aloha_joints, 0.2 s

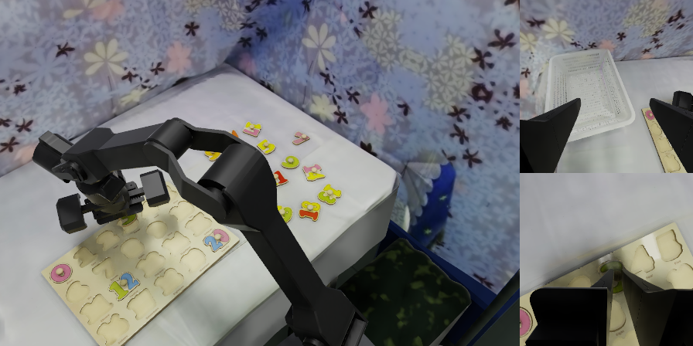R joints 24 120 89 -43 16 38, 434 -87 45, 34 -14 -93, -29 -96 4, 7. L joints 0 70 73 -43 1 0, 353 231 289, 77 -1 -64, 0 -100 1, 86. Camera -126 -18 698, 55 -38 -74, -60 -80 -3
[0.008, 1.216, 1.280, -0.756, 0.016, -0.002, 1.00, 0.418, 2.098, 1.548, -0.754, 0.272, 0.667, 0.09]

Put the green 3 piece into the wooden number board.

[0.008, 1.216, 1.280, -0.756, 0.016, -0.002, 1.00, 0.419, 2.096, 1.520, -0.715, 0.269, 0.668, 0.00]
